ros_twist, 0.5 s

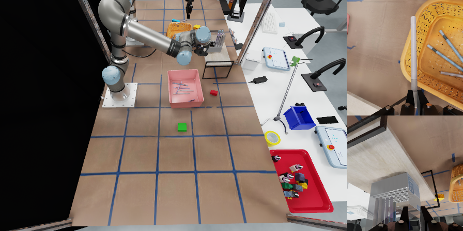R 661 -127 287, 26 69 -67, -92 39 5, 17. L 556 300 248, -5 -47 -88, -21 87 -45, 7. Camera 420 -1111 979, 0 49 -87, 100 -1 -1

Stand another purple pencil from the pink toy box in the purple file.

right_twist: {linear: {x: -0.108, y: -0.083, z: -0.100}, angular: {x: -0.84, y: 0.47, z: 0.15}}
right_gripper: {position: 0.017}
left_twist: {linear: {x: 0.125, y: -0.180, z: 0.150}, angular: {x: -0.34, y: -1.17, z: -0.69}}
left_gripper: {position: 0.000}
